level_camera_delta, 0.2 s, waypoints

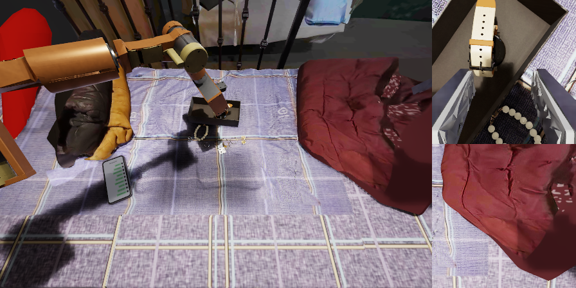R 462 259 258, 0 96 28, 100 -1 2, 84. L 3 469 387, 30 94 18, 49 1 -87, 29. Camera 586, 0 89 45, 100 0 0

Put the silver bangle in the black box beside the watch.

R502499501 L495459471492485505537
